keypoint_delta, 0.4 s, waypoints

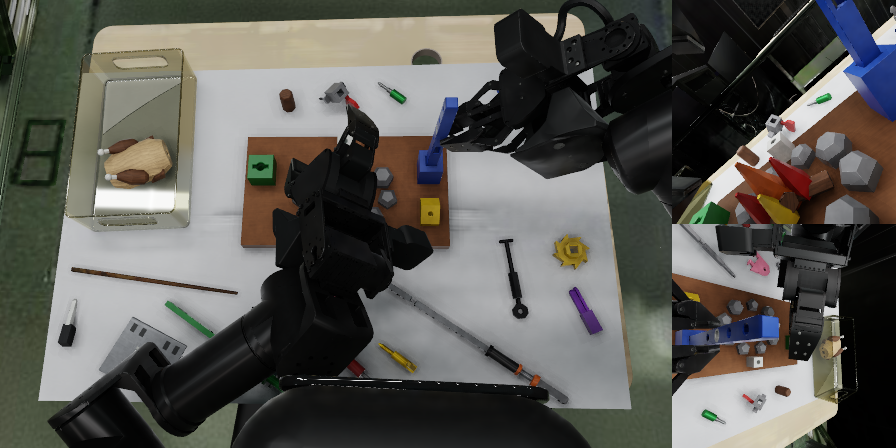R 105 665 311, -75 66 -4, 0 5 100, 14. L -54 692 334, -13 39 91, -66 65 -37, 105. Camera 821, -6 96 29, 100 6 0

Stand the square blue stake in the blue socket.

R496507502505506511505505482 L500500500
